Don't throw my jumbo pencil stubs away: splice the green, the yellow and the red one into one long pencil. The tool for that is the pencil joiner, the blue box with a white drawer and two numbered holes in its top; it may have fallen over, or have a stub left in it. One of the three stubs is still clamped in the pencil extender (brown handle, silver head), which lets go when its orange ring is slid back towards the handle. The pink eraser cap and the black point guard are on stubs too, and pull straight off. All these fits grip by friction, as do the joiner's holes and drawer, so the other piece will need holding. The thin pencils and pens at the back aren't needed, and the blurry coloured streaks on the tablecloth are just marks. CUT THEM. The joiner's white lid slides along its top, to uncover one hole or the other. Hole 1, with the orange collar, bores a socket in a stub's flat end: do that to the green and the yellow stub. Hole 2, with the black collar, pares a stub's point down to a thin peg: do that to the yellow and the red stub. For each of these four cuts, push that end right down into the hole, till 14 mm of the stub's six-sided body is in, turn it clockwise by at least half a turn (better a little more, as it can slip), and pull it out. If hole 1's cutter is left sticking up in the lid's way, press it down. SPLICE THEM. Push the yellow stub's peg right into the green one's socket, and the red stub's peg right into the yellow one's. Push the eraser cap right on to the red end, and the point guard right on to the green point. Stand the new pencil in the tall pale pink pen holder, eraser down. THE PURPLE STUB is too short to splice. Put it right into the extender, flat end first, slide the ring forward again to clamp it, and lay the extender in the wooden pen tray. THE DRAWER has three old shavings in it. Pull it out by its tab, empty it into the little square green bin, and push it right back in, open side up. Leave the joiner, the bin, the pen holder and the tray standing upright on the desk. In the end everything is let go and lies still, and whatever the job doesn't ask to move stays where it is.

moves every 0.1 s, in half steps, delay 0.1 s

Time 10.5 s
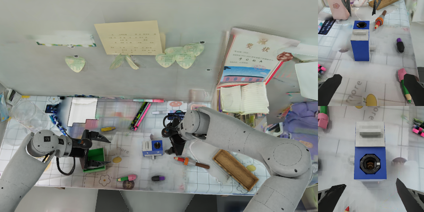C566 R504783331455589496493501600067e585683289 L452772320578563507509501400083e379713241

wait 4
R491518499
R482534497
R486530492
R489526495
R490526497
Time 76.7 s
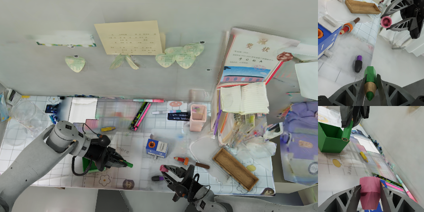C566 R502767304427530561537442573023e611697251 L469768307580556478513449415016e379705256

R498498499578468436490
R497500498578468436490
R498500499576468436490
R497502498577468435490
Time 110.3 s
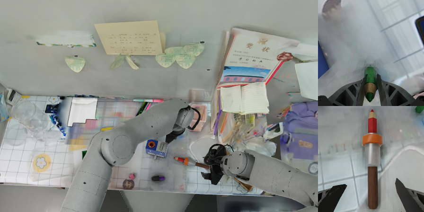C566 R545796312459589518525492596065e607677262 L517801346500600500550500587016e466693302

L497504500
hold
hold
hold
R498508503501498498468
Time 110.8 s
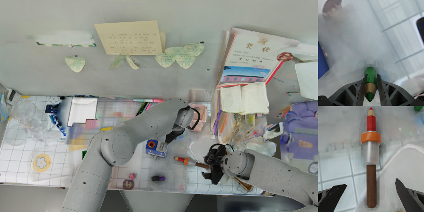C566 R545797313459589518525492596065e607677263 L516801346500600500550500587016e466693302

R494514505501498498468
R492516504500500500481 L500502500
R493514503
R493512503
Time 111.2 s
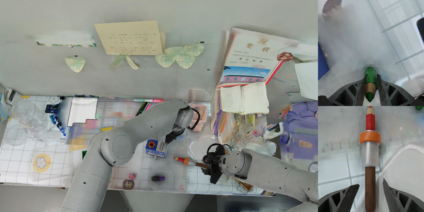C566 R544799313460590519525491597035e606678265 L516801346500600500550500587016e466693302

R493512503 L500502500
R493510503
R497506500
R496506502
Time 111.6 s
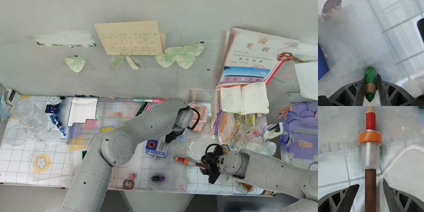C566 R543801314460590518525491597035e604679268 L516801346500600500550500587016e466694302

R496508502
R496508502
R496508502 L501502498e493510500
R496508502 Le493512500
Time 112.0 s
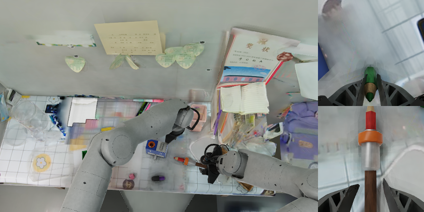C566 R543803314460590518525491597035e604680269 L516801346500600500550500586016e466694302

R494508501
R496508502
R495508504
R496508502
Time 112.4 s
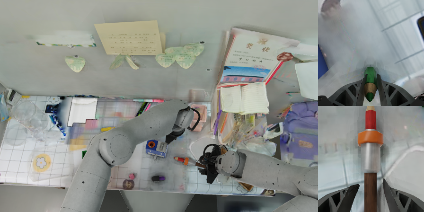C566 R542804315460590518525491597035e603681270 L516802346500600500550500586016e465695302

R494508501 L497502500
R496506502
R497502500
R499500502
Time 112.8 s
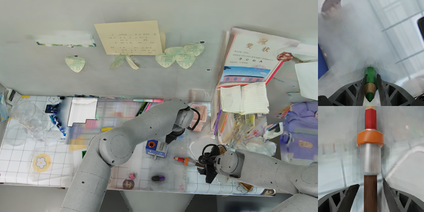C566 R541806315460590518525491597035e602681272 L516802346500600500550500587016e465695302

hold
hold
R500500500500498500465 L499502502500498500528
R500500500500498500465 L499502502500498500528
R500500500500500500479 L500500500500500500521
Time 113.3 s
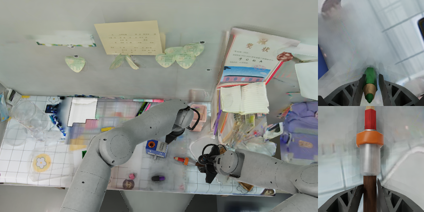C566 R541806315460590518524491597018e602681272 L516802346500600500549500587030e465695302

R500500500500500500486
R500500500500500500486
R500500500500500500486
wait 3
L500488500
L500476500
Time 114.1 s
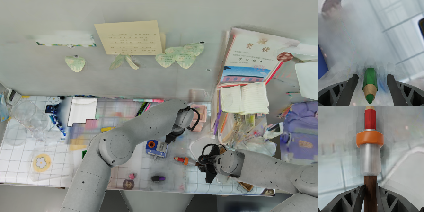C566 R541806315459590518524491597015e602681272 L516802346500600500550500587042e465695302

L500468503
L500466503
L502468501
R498478499502502501490 L500452500498496499500
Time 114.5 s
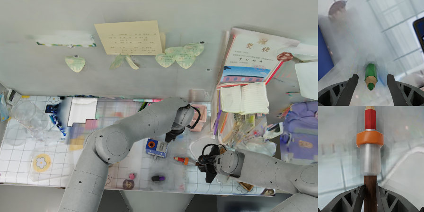C566 R541806315459590518524491597015e602681271 L516796346500600500550500587042e463690303

R498458499506504502490 L501434498498494496500
R497458500512508504490 L501436496494490488500
R496468499515512506490 L499450487490484483500
R495478496515514506490 L495464486487482483500
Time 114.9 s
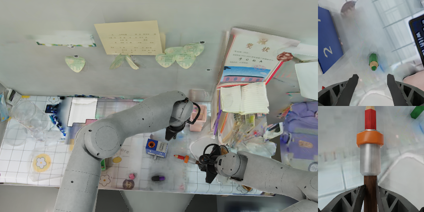C566 R541799315459587525528486595015e605679266 L516786344505600496545501589042e457683305

R495484496515512506490 L497468488486486485500
R494488495515512506490 L497472488488486486500
R495492494511508505490 L500480490493488490500
R493492493510508507490 L500480490493488490500
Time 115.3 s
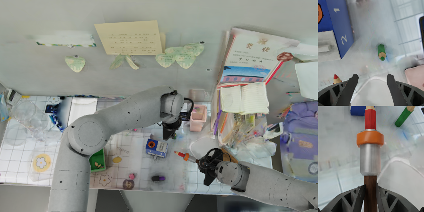C566 R540796316458582539537477590015e609681259 L516780341516598489536505593042e448681306

R494488498514512508490 L499474487489488487500
R495490494514512508490 L497474490488488486500
R493490493514512508490 L498474489487486488500
R495490494514512508490 L499474484487486488500
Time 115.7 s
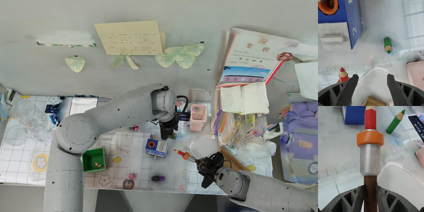C566 R539793316458575550545469584015e611683255 L515775339525595483528510595042e442681306

R493490493514512508490 L497476483487486488500
R495490494514512508490 L497476488487486488500
R493490493514510508490 L498474486485486487500
R494490495514510508490 L499476484487488488500
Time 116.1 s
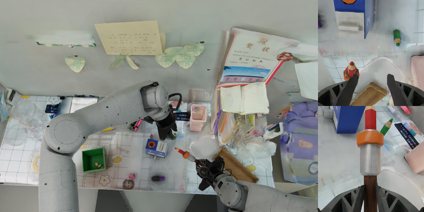C566 R538791316459567562554463576015e611686253 L515770336535591477520517596042e435681305

R494490495514510508490 L496478485485488489500
R492490494514510508490 L497476483484488488500
R492490494514510508490 L498476486484486488500
R492494494508506506490 L499486492490492493500
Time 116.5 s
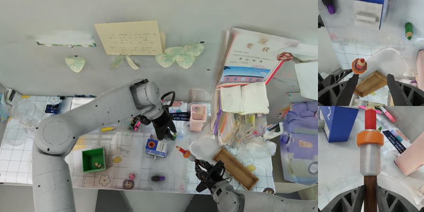C566 R537789316462557572562458566015e611689254 L515765333545585471514525596042e429681304

R494494495506504505490 L499488492490494493500
R493490500511506505490 L501484486489492492500
R494492498511506505490 L498484489489490492500
R495494496508506506490 L498484489489492492500
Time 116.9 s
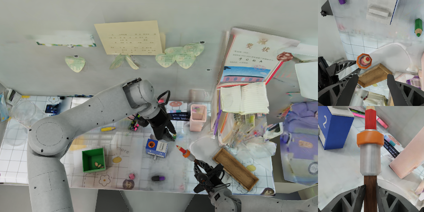C566 R536787315463551578566455560015e610692256 L514762331551580468510531594042e425682303

R497494498506506505490 L499486492489494495500
R492488497516508509490 L501484486486492492500
R491482499525514513490 L504480481483488490500
R492492494516510509490 L503492485487490493500
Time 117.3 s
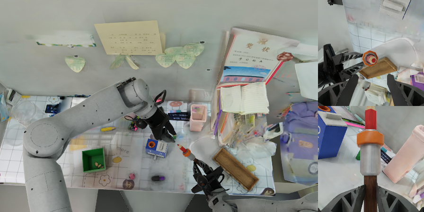C566 R536784316466540585573453551015e608696258 L515758328557574464507539592042e422683302

R492500494506504505490 L506504492495496496500
R498496499508504503490 L507508493
R497496498506502505490 L507506493
R497496498505502504490 L509506494
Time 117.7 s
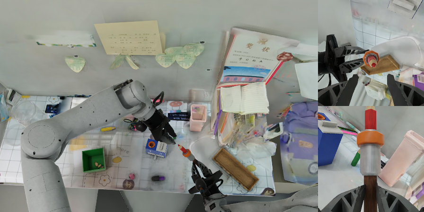C566 R535783315468532589576453544015e606701261 L515758327559572463505542590042e420685302

R497494500506504502490 L509506494
R496494499506504502490 L509506494
R496496499505502504490e501516488 L509506494
R497496500505502504490e502516484 L510506493
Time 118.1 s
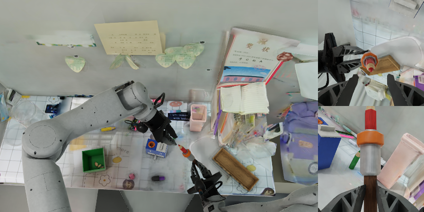C566 R534782315470528591578453541015e605704262 L516760326559572463505542590042e421686302

R504498501 L507502493
L505500496
hold
hold
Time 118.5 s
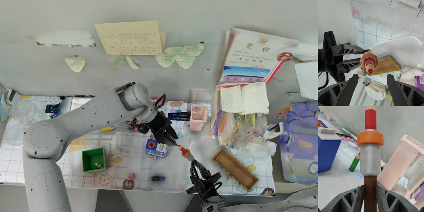C566 R534782315470527592579453539015e605705260 L517760326560571463505543590042e421686302

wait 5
L506508495498500499507
L514518491497500498507
L517522487
L513518489
L513514489
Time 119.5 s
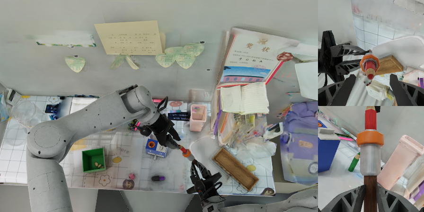C566 R534782315470526592579453539015e605705260 L520763324560570462505544590048e423689302

L514516491
L515516489
L513514489
L506508495
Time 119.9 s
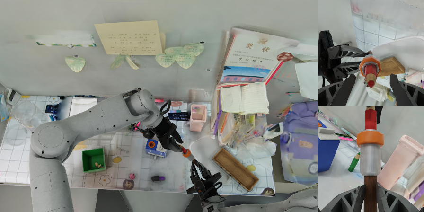C566 R534782315470526592579453539015e605705260 L522766322560570462505544590048e424690303

L506508495
L509510494
L510510493
L509510494
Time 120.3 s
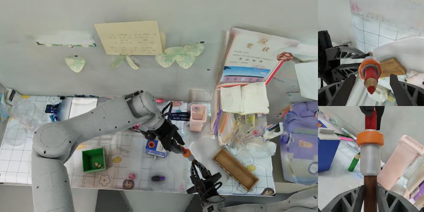C566 R534782315470526592579453539015e605705260 L524768321560570462505544590048e425692303

L508508496
L506508495
L505506496
L505506496
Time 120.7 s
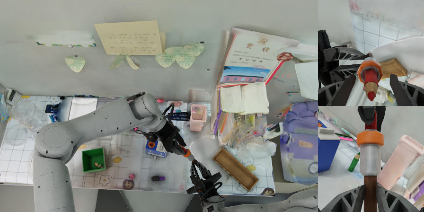C566 R534782315470526592579453539015e605705260 L525769320560570462505544590048e426693303

L506506495
L505508496
L505506496
L505506496
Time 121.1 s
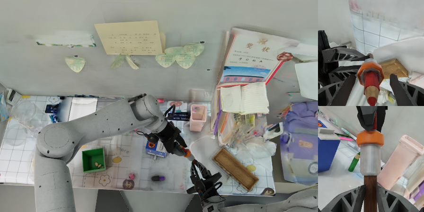C566 R534782315470526592579453539015e605705260 L526771319560570462505544590048e427693303

L507508497
L508508496
L506508495
L505506496
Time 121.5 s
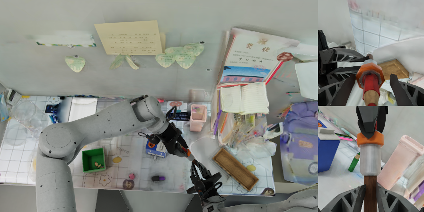C566 R534782315470526592579453539015e605705260 L527772319560570462505544590048e428694303

L504504498
hold
hold
hold
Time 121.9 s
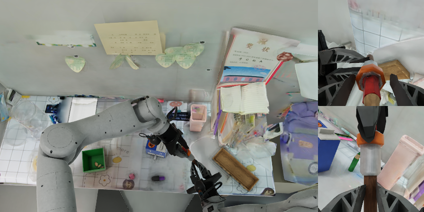C566 R534782315470526592579453539015e605705260 L528773318560570462506544590048e428695303

hold
L500500500498500499470
L500500500498500499470
L498500499500500500482
L498500499500500500485
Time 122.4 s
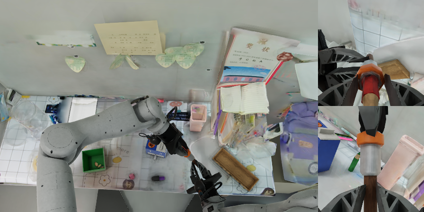C566 R534782315470526592579453539015e605705260 L528773319561570462506544589034e428695303

L498500499500500500485
L498500499500500500485
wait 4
L502504497
L504506495
L506508495
L506508495
L506508495
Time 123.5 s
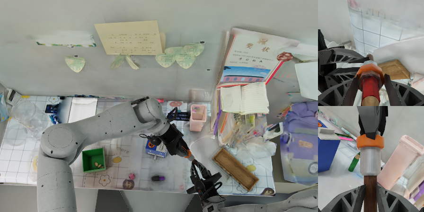C566 R534782315470526592579453539015e605705260 L529773318561570462506544590034e428696303

L506508495
L507508493
L507510493
L507510493
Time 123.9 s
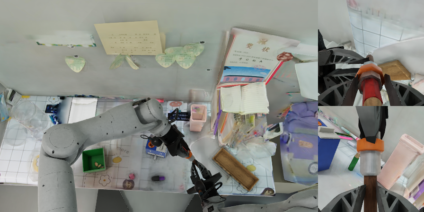C566 R534782315471527592579453539015e605705260 L530775318561570462505544590034e429696303

L507510493
L507510493
L507510493
L505506494
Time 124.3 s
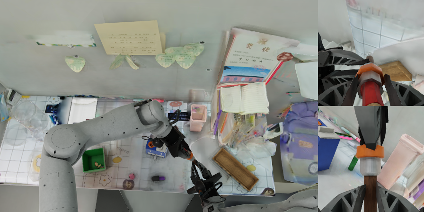C566 R534782315471527592579453539015e605705260 L531776317561570462506544590034e430697303

L502504497
hold
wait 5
L501502498500500500514
L501502498500500500511
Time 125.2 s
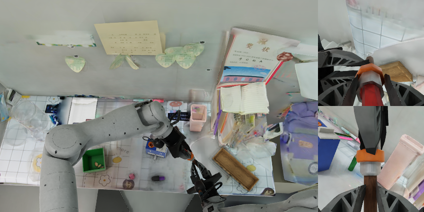C566 R534782315470526592579453539015e605705260 L531776316561570462506544590035e430698303

L498502499500500500508
R502506497
R502504497
R503504500
R504504498
R504504498
R503504500 L487484511498502499500
R501504498 L474470518496504499500
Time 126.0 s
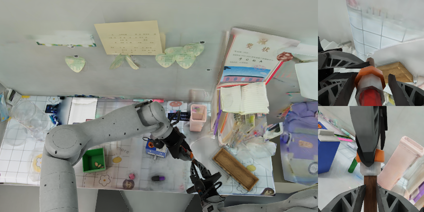C566 R534781315470526592579453539015e605705260 L531776316561569461506545589044e430697303

R504504498 L468464531
R504504498 L468464531
R504504498 L479478519
R504504498 L491492509
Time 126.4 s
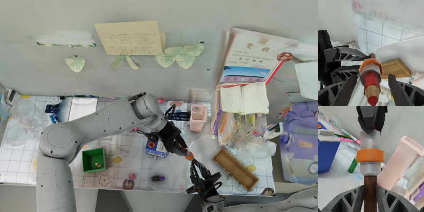C566 R534781315470526592579453539015e605705260 L526770320561568459507546588044e428694303

R504504498
R501504498
R501502498
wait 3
L500498500500500500460
L500498500500500500460
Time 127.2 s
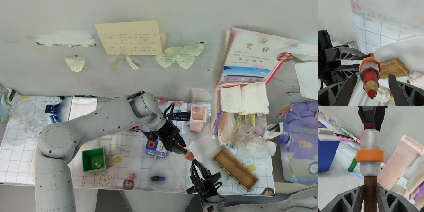C566 R534782315470526592579453539015e605705260 L525769320561568459507546589037e427693303

L500500500500500500470
L499500502500500500486
L499500502500500500486
L502500501500500500486
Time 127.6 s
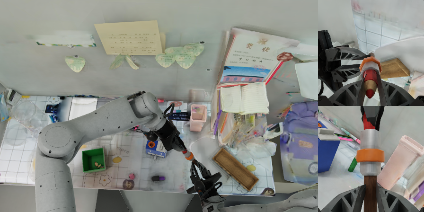C566 R534782315470526592579453539015e605705260 L525769320560568459507546588015e427693303

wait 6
L491492506
L485482511
L474474518
L468472521503498502490
L477492508509498509490
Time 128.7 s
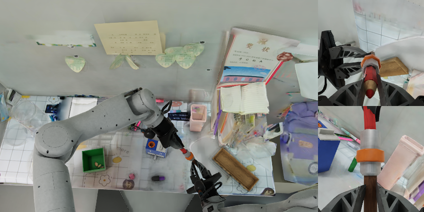C566 R534782315470526592579453539015e605705260 L522766322560569459507546588015e426691303

L490512490509500514490
L496522478508502516490
L497520483508502513490
L500518483509502511490
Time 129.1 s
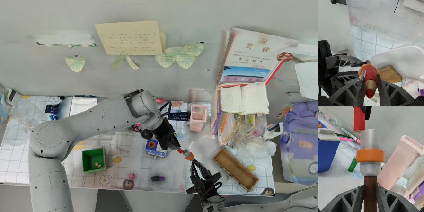C566 R534782315470526592579453539015e605705260 L519768321554576464502541591015e424688303

L500522483511500513490
R499496502 L499524477509502514490
R499496504 L500524476508502516490
L502516480506500512490
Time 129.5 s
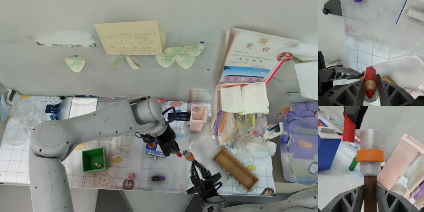C566 R534782314470527592579453539015e605705260 L519773319545584470499534594015e425688303

L504516481507502510490
L501520481509502511490e518482506
L503522475508502513490e524478508
L500520480509502514490
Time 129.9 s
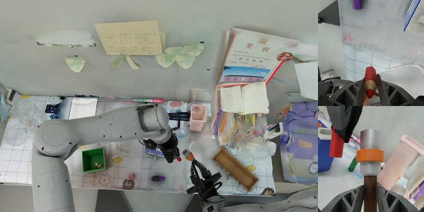C566 R534782315470526592579453539015e605705260 L519777315538589475496529596015e428686304

L500520480509502514490
L501522478508500513490
L503522475508500513490e535478506
L503522475508502513490e543470506
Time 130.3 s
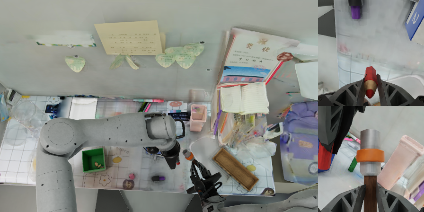C566 R534782315470526592579453539015e605705260 L518782312528594482493521597015e432685305

L498520482511504515490
L498522482508502516490
L500522476507500515490e545482503
L503524475508500513490e553476501
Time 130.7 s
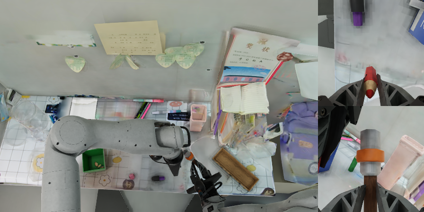C566 R534782315470526592579453539015e605705260 L518786309518598488491514599015e439682306

L499516484509504511490
L501516486507502510490
L499520484506500512490e547482497
L501522478505502511490e556476494
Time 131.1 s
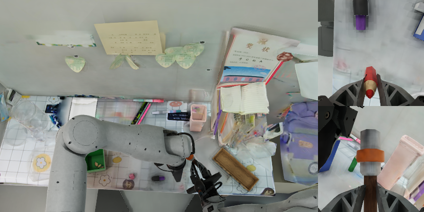C566 R534782315470526592579453539015e605705260 L518790305510599493490508599015e447679306

L499516492509502511490
L499514494509500509490
L500512490504500508490e543482492
L500514490e543478489
